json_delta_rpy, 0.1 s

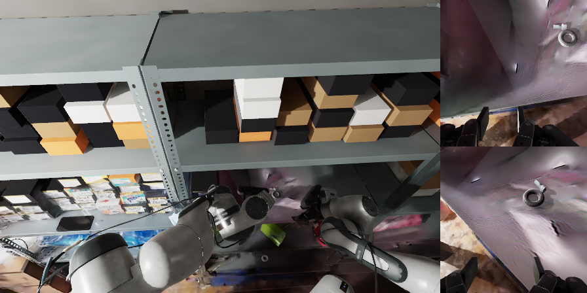R 421 -358 443, 35 42 -84, 77 -64 -1, 74. L 384 -128 488, 42 -3 -91, -7 -100 0, 41. Camera -104 -34 1430, 69 4 -72, 5 -100 -1

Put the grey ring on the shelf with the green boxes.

{"right": {"position": {"x": 10.9, "y": 6.3, "z": -2.1}, "grip": 0.82}}
